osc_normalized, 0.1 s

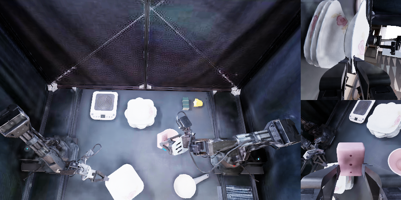R 1 -86 320, 26 70 -66, 49 -69 -54, 35. L -136 181 126, -17 -88 -44, -9 -43 90, 7. Camera -236 5 1243, 43 -3 -90, 1 -100 3

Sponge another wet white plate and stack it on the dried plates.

[0.000, 0.000, 0.000, 0.000, 0.000, 0.000, 1.00, 0.000, 0.001, -0.033, -0.003, -0.007, -0.003, 1.00]
